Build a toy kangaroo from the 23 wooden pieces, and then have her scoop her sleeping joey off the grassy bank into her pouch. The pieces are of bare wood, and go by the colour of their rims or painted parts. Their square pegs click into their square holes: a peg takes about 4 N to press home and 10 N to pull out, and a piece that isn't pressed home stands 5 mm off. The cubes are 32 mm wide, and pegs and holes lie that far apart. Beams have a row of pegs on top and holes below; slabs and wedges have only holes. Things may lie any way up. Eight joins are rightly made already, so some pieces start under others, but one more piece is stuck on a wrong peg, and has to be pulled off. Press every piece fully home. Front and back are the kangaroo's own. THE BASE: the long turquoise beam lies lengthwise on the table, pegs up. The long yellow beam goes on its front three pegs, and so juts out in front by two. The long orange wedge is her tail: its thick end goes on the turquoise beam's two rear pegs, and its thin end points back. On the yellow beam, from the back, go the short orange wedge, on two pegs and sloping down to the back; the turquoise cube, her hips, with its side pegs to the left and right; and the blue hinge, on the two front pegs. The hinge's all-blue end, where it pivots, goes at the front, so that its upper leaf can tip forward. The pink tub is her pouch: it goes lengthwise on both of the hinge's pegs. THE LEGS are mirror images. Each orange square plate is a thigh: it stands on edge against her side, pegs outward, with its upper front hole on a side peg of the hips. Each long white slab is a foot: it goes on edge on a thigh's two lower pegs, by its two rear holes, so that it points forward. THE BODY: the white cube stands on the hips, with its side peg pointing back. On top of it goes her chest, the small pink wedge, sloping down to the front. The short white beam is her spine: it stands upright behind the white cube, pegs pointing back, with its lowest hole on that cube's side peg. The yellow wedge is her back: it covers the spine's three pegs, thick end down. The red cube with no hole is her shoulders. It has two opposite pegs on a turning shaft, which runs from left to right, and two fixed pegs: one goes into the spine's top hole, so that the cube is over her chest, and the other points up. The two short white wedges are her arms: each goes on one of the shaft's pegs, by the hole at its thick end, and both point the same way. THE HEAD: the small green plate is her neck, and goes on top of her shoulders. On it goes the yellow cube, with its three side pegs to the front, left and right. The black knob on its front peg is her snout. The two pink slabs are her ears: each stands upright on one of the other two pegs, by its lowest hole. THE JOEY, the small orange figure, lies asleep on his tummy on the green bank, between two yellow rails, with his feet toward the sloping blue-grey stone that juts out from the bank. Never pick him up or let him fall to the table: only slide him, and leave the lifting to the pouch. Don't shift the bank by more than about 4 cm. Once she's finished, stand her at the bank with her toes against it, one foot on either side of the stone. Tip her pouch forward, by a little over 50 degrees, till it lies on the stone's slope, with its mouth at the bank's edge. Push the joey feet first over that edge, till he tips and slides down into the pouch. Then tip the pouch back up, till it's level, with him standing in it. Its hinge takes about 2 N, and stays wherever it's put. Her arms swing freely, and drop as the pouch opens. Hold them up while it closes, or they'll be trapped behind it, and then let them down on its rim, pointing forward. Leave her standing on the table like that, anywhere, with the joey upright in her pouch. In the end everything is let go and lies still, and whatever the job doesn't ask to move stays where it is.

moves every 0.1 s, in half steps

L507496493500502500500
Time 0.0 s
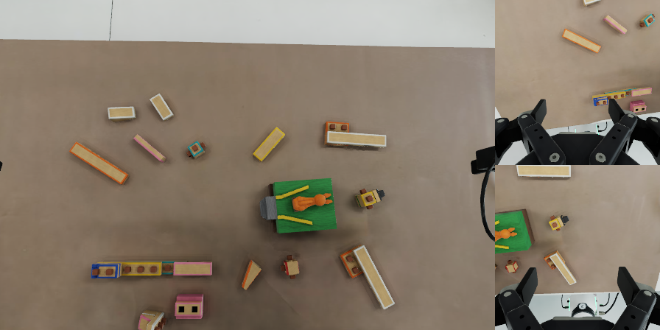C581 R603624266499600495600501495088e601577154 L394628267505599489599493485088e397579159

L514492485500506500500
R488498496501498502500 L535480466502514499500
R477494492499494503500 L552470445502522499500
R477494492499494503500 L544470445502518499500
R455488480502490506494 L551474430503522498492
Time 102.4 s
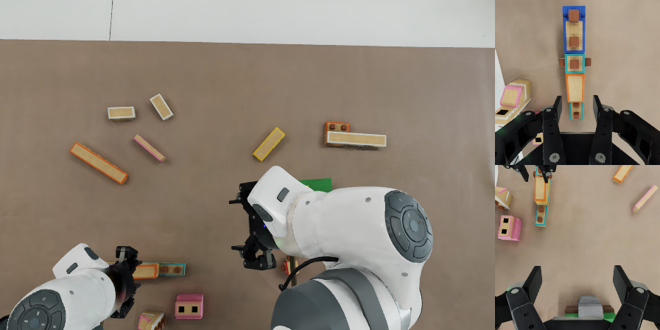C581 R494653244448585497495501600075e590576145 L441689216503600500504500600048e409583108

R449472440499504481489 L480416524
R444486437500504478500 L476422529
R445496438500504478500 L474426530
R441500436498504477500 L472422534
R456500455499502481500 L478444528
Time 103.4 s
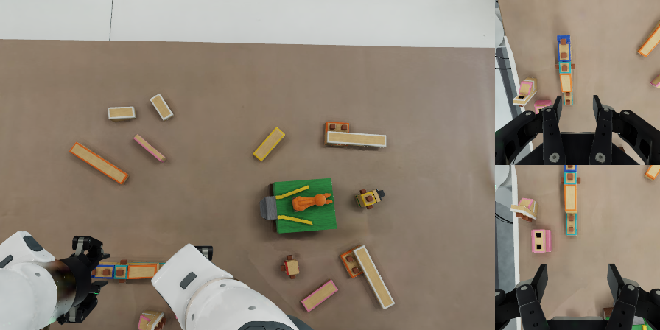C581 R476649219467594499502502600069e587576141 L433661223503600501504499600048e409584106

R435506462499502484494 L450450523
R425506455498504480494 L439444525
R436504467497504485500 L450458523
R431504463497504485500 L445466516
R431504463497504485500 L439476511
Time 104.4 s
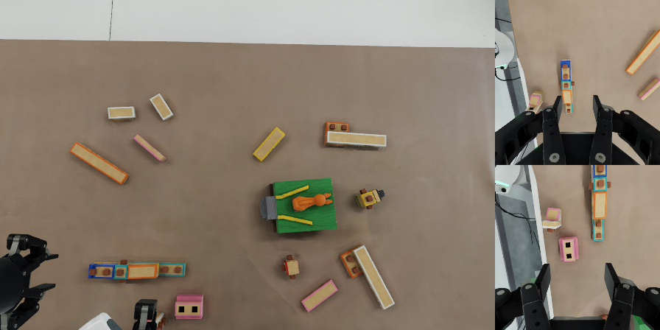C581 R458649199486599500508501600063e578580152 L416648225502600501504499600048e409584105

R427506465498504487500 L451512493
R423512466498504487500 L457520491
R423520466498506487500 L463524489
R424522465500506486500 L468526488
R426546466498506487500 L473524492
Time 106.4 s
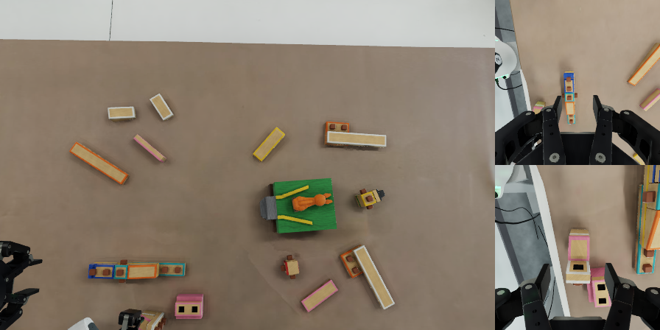C581 R443690185501600497513503599063e557595168 L408651222500600501505499600048e409586102

R482568505506500501500
R482560505507500503500
R482554505507500503500
R482548505507498503500
R483544504
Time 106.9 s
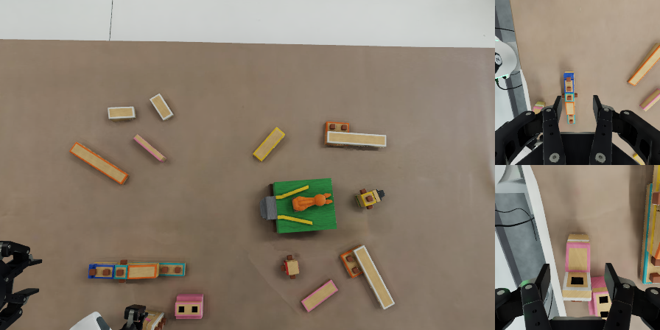C581 R443696185501600498513502599063e556597169 L408651222500600501504499600048e409586102

R482540503
R481540504
R481540504
R481540504
R481536504
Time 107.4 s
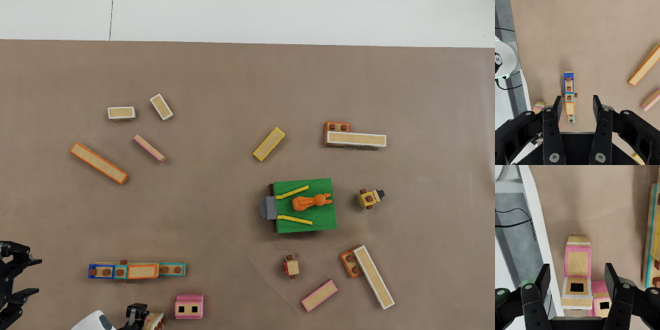C581 R443699185501600498513502599063e555597169 L408651222500600501504499600048e409586102

R481532504
R482528505
R482526505
R484522501
R488514501
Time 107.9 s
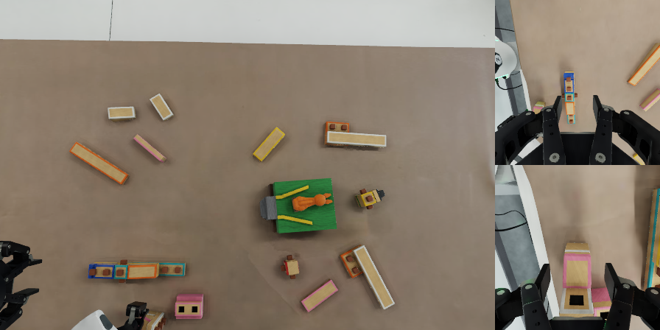C581 R442703185500600500513500599063e554599170 L408651222500600501504499600048e409586102

R491506501
R495498503
R496494505
R497494502
hold
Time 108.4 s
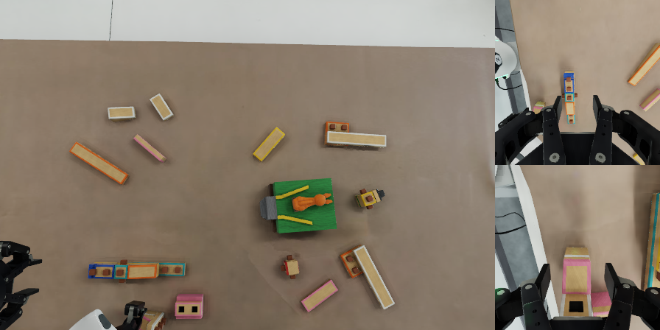C581 R440703186499600500513500599063e553599170 L408651222500600501504499600048e409586102

hold
hold
R504500499
R504500499
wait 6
R500504500
R500510500
R499516498
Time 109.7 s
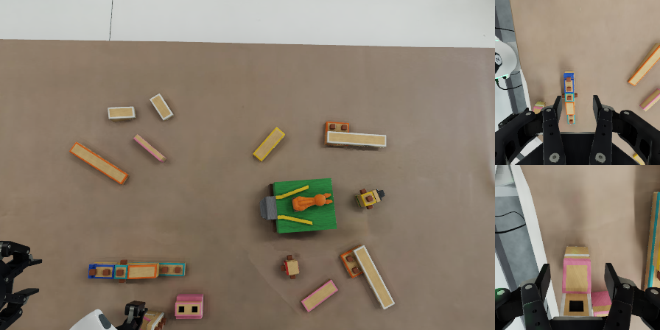C581 R441703186500600500513500599063e553600170 L408651222500600501504499600048e409586102

R499522498
R497524499500502500500
R496522501
R494518502
R494516502
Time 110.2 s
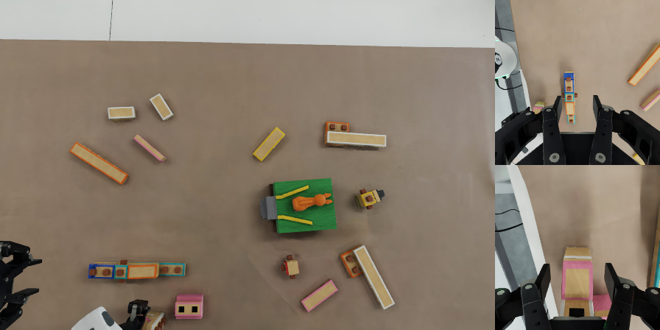C581 R442707185502600499513501599063e552601171 L408651222500600501504499600048e409586102

R491512501
R491508501
R491506501
R490504502
R490504502
R490504502
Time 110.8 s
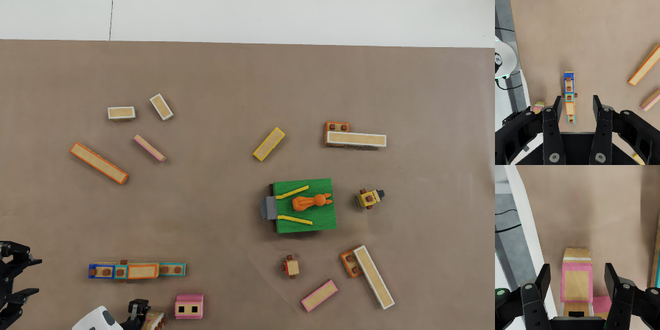C581 R441707186501600500513500599063e552601171 L408651222500600501504499600048e409586102

R493504500
R496504501
hold
hold
hold
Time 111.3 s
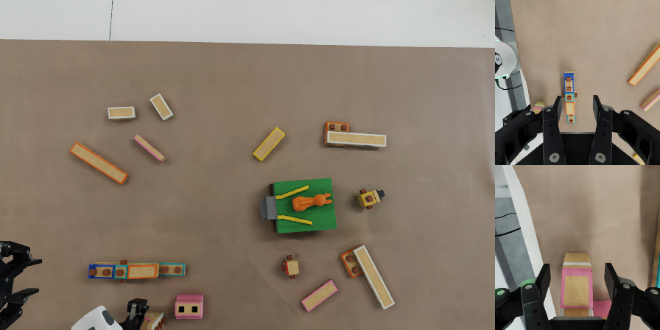C581 R440708186500600500514500599063e552601171 L408651222500600501504499600048e409586102

R502500499500500500460
R502500499500500500460
R502500499500500500460
R502500499500500500460
R502500499500500500468
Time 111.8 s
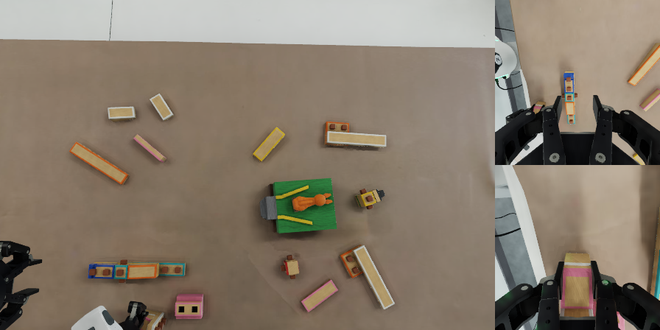C581 R440708186500600500514500599032e552601171 L408651222500600501504499600048e409586102

R503500498500500500469
R503500498500500500469
R503500498500500500469
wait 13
R503494501 L493494507
R503486501 L486488515
R501466504 L463476531
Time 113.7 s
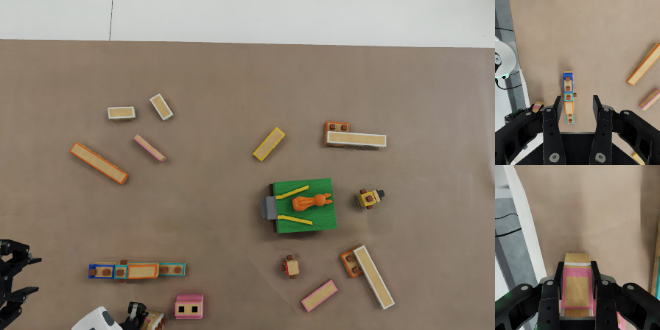C581 R440708186499600500514500599032e552601171 L408650224501600502504498600048e409585104

R500446507 L441468541
R500444510 L442474535
R496424519499498498490 L426480530
R491410526 L414484523497504502500
R488406528496496498490 L410486518497504502500
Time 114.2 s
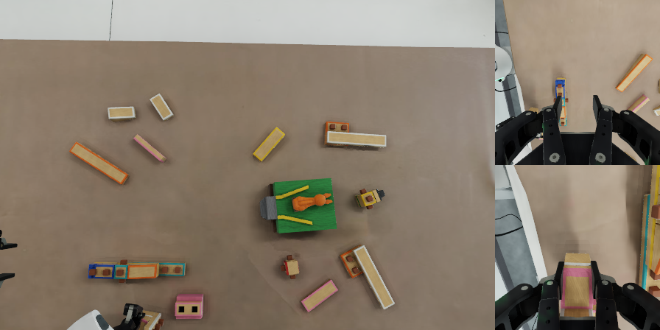C581 R440700188499600503514497599032e553599170 L398646230502600503502497600048e408582110

R480402538494492499490 L408492508498506504500
R476402546492490498490 L413498497496506505500
R473408548490490500490 L421504491496506505500
R466418556490488500490 L436506486498506504500
R456430562488488501490 L448508485498506504500
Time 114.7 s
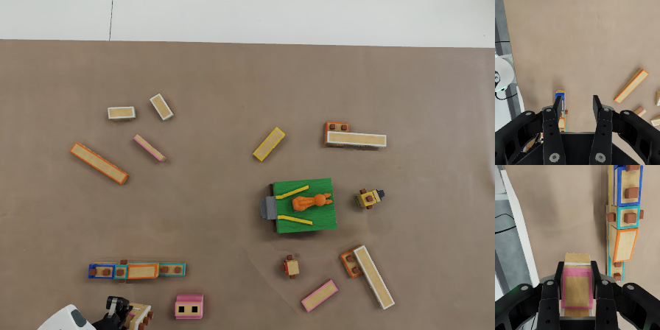C581 R437684197499600506511495599032e553600170 L385646231503600502501498600048e407581113

R452446565487488499490 L459508482499506506500
R444468573487486499490 L470506484499506506500
R440486575487486499490 L476506487499506506500
R443498569490488500490 L481506486499506506500
R450514561492490498490 L481506486499506506500
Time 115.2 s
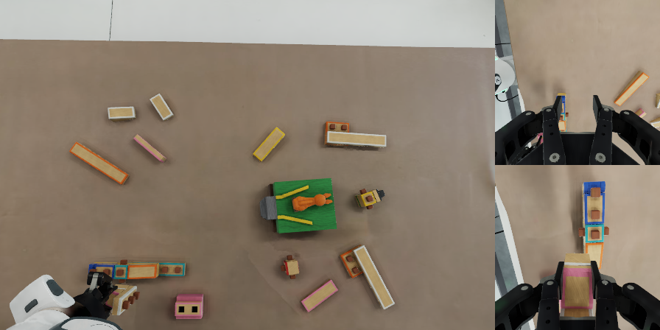C581 R431679209499600502506498600032e546608173 L383646231503600501501498600048e406581114

R459520553494490499490 L481506486499506506500
R466522546494492499490 L481506486499506506500
R475516534496492498490 L486506487499506503500
R484514526497494499490 L490506490
R488514518497494499490 L497502492
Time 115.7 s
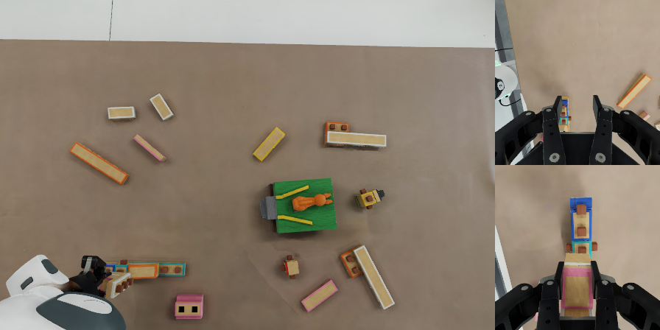C581 R426683214499600500505500600032e540618175 L381647230501600500504500600048e406581114

R493514515499494498490 L499500496
R493516515499492498490 L502498496
R493518515499492498490 L502498496
R493514515500494500490 L502498496
R491512516500494500490 L502498496
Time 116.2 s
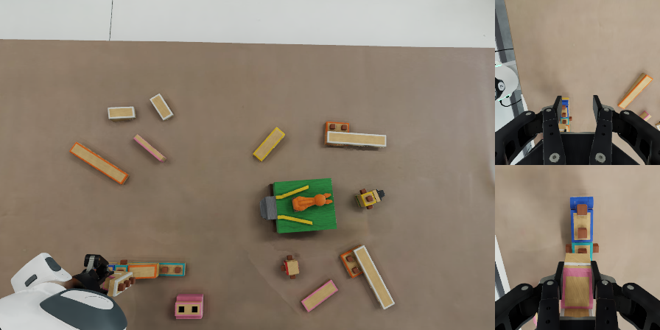C581 R427686214500600500505500600032e540619175 L381648230501600500505500600048e406581113

R491510516500494500490 L502498496
R493508515500494500490
R493508515500494500490
R490506514500494500490
R490504514501494502490
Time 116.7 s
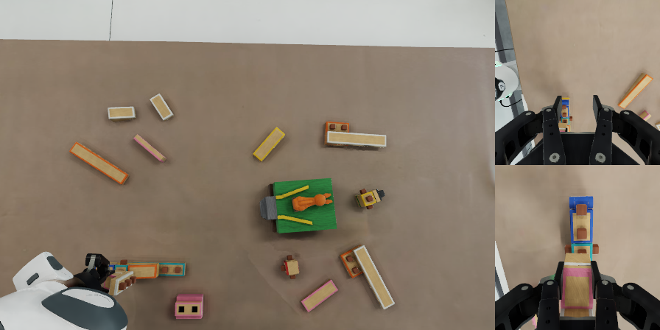C581 R427687214500600500505500600032e539620175 L381647229501600501505499600048e407581112

R490504514501494502490 L501500504
R492502513501494502490 L501500504
R492502513 L501500504
R491498511
R491494508
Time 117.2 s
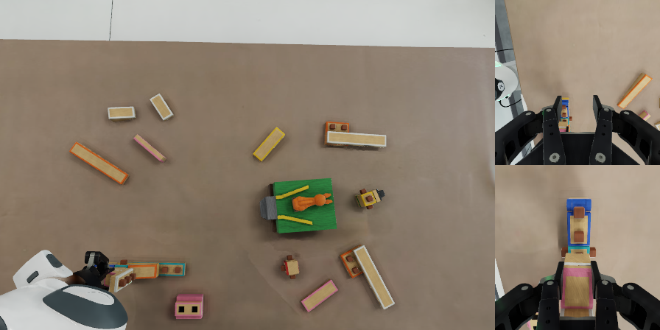C581 R426688215499600500502500600032e539621175 L381647229501600501505499600048e407581112

R496494505
R501494502
R504496499
R506498498
R506498498
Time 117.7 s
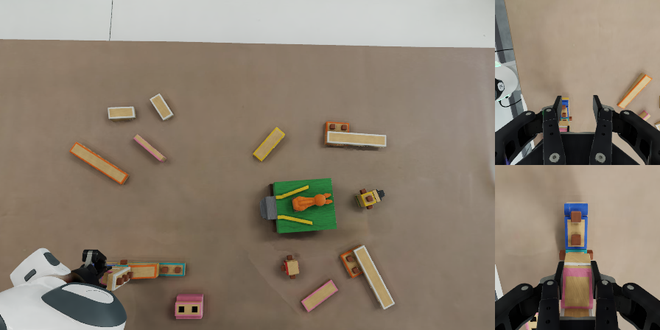C581 R425687216498600500502500600032e538622175 L381647229501600501505499600048e407581112

R505500497
R505498497
R503498498
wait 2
R502500499499498498490
R502502499
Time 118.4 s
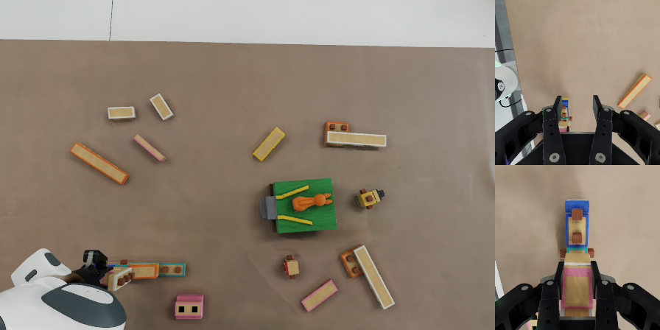C581 R426687216500600500502500600032e538622175 L381647229501600501505499600048e407581112

R500504500
R497508499
R498512501
R498514501
R498514501
R498512501
R497510502
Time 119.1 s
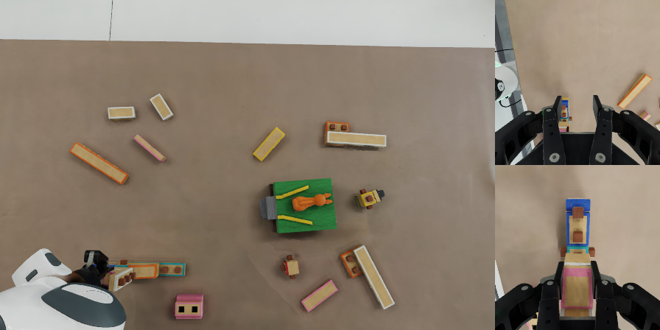C581 R426688216500600500501500600032e538622175 L381647229501600501505499600048e407581112

R497508502
R497508502
R497506502
R497504502
R496502501
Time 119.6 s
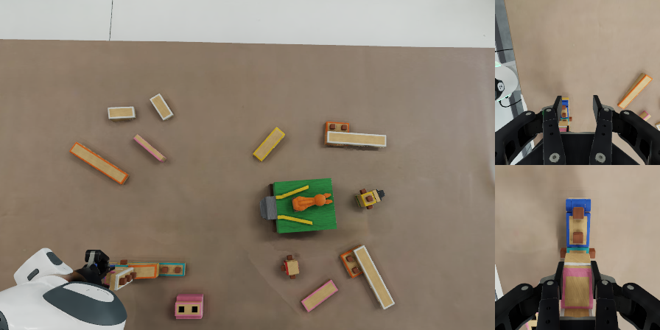C581 R426689216500600500501500600032e538623175 L381648229501600501505499600048e407581112

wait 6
R502502499
hold
R503502501
hold
R503502501
R503504501
R503506501
R503508501
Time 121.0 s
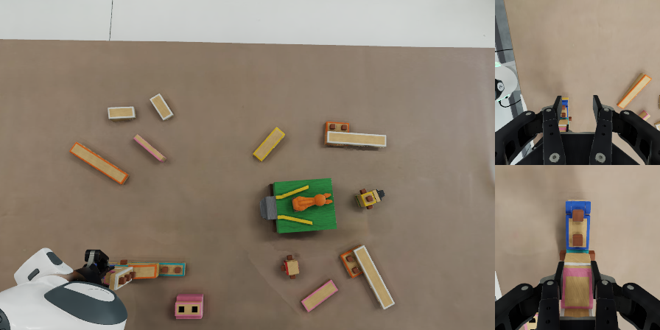C581 R425690216500600500501500600032e538623175 L381647229501600501505499600048e407581113

R502510499
R502508499
hold
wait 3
R502508499
R502514499
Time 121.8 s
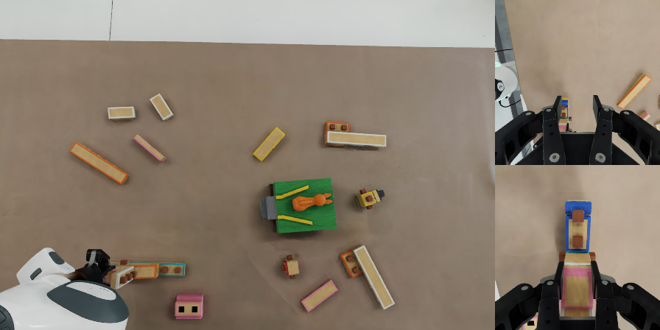C581 R425691216500600500501500600032e538623176 L381647229501600501505499600048e407581113

R502522499499500498490
R502528499
R502532499
R503540498498500497490
R503542498
R503542498
R503542498
R503542498
R502530499
R502520499
R502510499501500497490
R502498499
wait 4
R502494499500500500490
R504490499
R504490499500500500516
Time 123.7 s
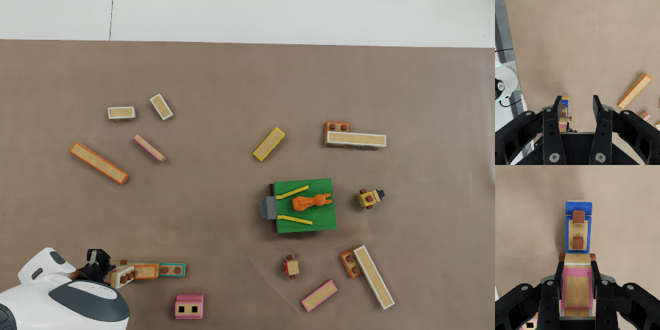C581 R425692216500600500500500600032e538623176 L381647229501600501505499600048e407581113

R504490499500500500516
R504490499500500500516
R503490498500500500511
R503490498
R503490498
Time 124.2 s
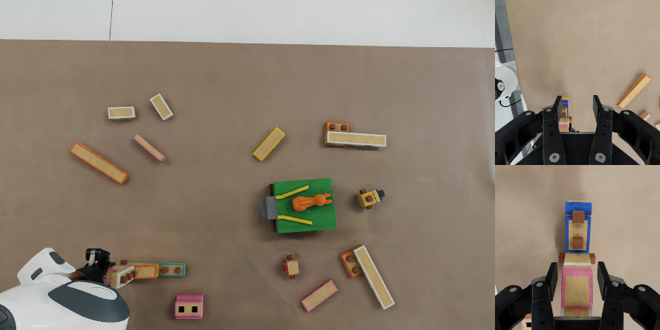C581 R425691216499600500500500600048e538622176 L381647229501600501505499600048e407581113

R503494498
R505496497
R505500497
R503502498
R504502499
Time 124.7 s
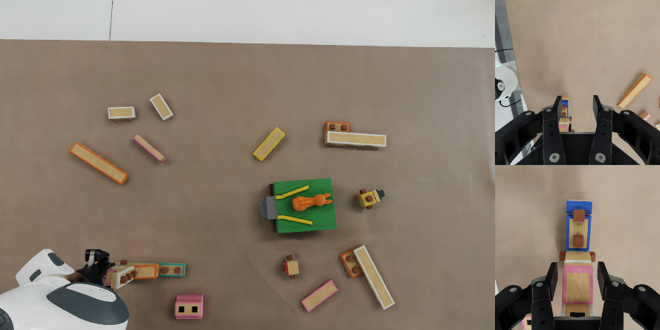C581 R425691216500600500500500600048e538622175 L381647229501600501505499600048e407581113

R502498499
R500492500
R500476500
R497460499
R499442498
R498430497
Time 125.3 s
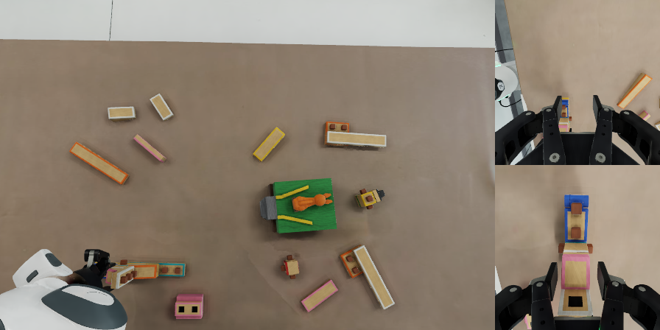C581 R427686216501600501501499600048e539620175 L381647229501600501505499600048e407581113

R502424492
R507422485
R523426494498496501500 L511496505501498497500
R537430504499492498500 L520490508501498494500
R553444524501488494500 L539484514499500488500
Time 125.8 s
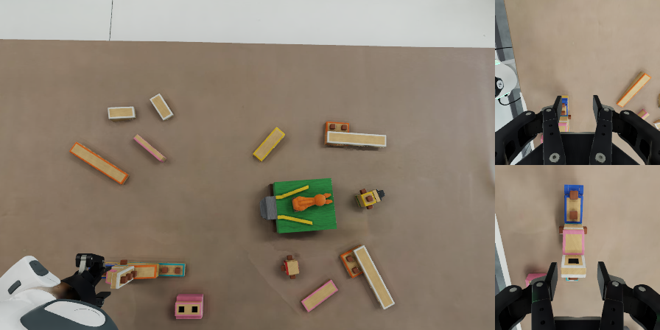C581 R432671217502600504499496600048e541615173 L382646230503600501504498600048e406581113

R565458540503486491500 L553482520500500483500
R564470546503488491500 L555482523499500481500
R565480552508486490500 L560494519498500477500
R566484556511484488500 L564502514496500473500
R570484559513482486500 L567510509497500471500
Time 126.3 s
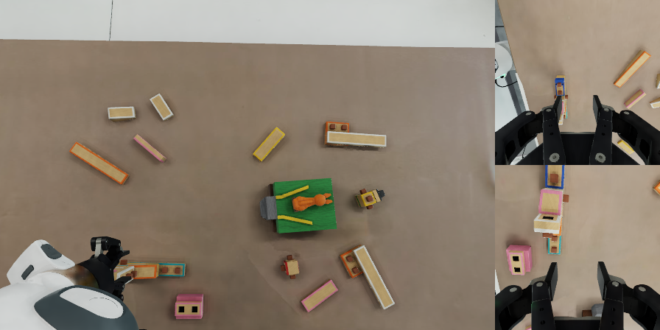C581 R444665226508599507491493599048e547609174 L394644232516599501504498600048e405580114

R572488565515480483505 L568522499497500468500
R574494568518480480505 L566530490499500464500
R570498566518480480505 L562540484499498464500
R569508564518478480500 L561552475499500464500
R567514565518476477500 L560558471502500464500
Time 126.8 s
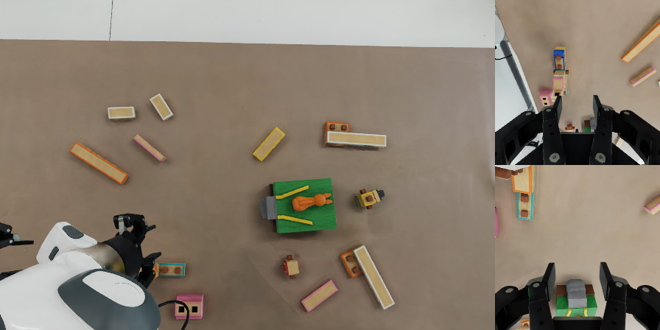C581 R458665239519597517480487597052e552604175 L407648230538593498502501600048e403580115

R563516563518476480500 L554560470503502466500
R557520565520474479500 L549568466507500468500
R558520567520474479500 L546576461507500468500
R554518564517474479500 L542578459509498472500
R553518563517474479505 L540582455511498473500
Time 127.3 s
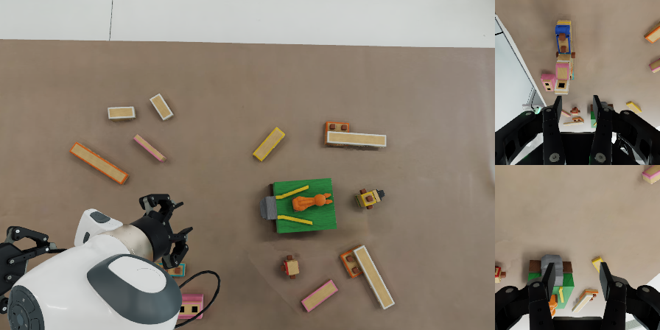C581 R472669250531591528466483592052e556601175 L417660225556583495504504600048e401580115

R551516562517474479505 L536584453512496475500
R549516563517474479505 L533586450512496475500
R531510544511480485500 L523564460512496482500
R532510546511478485500 L522558465513496486500
R535510554514476481500 L523554470511496488500
